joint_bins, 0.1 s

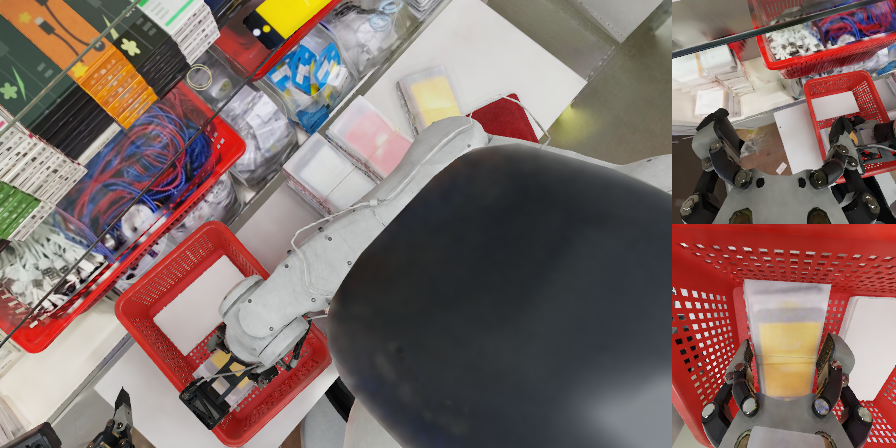R joints -36 -89 1 -78 -46 -6 65, 270 164 15, 2 35 -94, 100 -4 0, 92. L joints 109 -79 -121 -134 51 -29 -60, 359 334 224, 79 -25 -56, -29 -96 1, 120. Camera 169 49 1100, 13 -14 -98, -74 -67 0

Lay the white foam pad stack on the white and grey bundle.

128 128 128 127 128 128 128 197 128 128 128 128 128 128 128 255
